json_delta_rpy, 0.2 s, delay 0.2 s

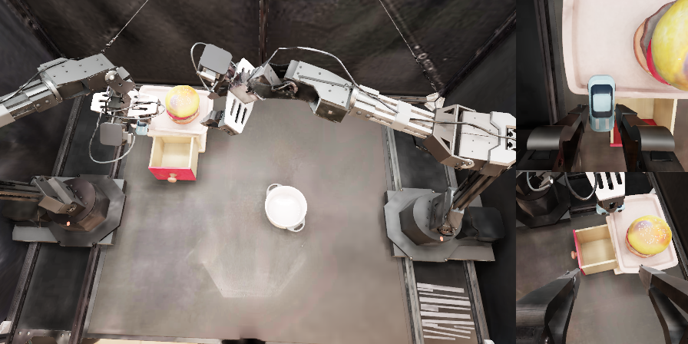R 161 107 318, 12 75 -65, 99 -15 0, 58. L 209 308 171, 5 1 -100, -1 -100 -1, 30. Camera -199 -5 871, 37 0 -93, 4 -100 2

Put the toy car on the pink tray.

{"right": {"grip": 1.00}, "left": {"position": {"x": 25.6, "y": 3.2, "z": -5.0}, "rotation": {"roll": 0.1, "pitch": -0.2, "yaw": -1.0}, "grip": 0.41}}
